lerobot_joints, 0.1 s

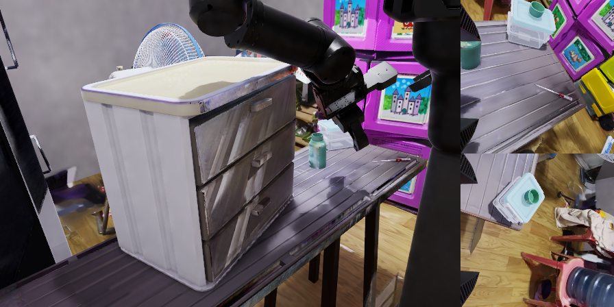R joints 58 -10 -45 -159 -25 46 32, 259 -343 200, 77 21 -60, 27 -96 1, 94. L joints 83 130 48 -147 32 36 7, 254 -2 138, 21 -64 -74, -83 28 -48, 87. Camera -162 733 457, 72 -57 -40, -64 -77 -7
{"right_j1.pos": 57.9, "right_j2.pos": -9.6, "right_j3.pos": -44.5, "right_j4.pos": -158.5, "right_j5.pos": -24.6, "right_j6.pos": 45.8, "right_j7.pos": 32.1, "right_grip.pos": 100, "left_j1.pos": 82.7, "left_j2.pos": 130.3, "left_j3.pos": 48.4, "left_j4.pos": -147.1, "left_j5.pos": 31.8, "left_j6.pos": 36.3, "left_j7.pos": 7.2, "left_grip.pos": 92}

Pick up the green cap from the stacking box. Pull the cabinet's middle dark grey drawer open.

{"right_j1.pos": 57.9, "right_j2.pos": -9.6, "right_j3.pos": -44.5, "right_j4.pos": -158.5, "right_j5.pos": -24.6, "right_j6.pos": 45.8, "right_j7.pos": 32.1, "right_grip.pos": 100, "left_j1.pos": 86.4, "left_j2.pos": 118.3, "left_j3.pos": 40.0, "left_j4.pos": -147.8, "left_j5.pos": 28.7, "left_j6.pos": 24.1, "left_j7.pos": 18.6, "left_grip.pos": 92}
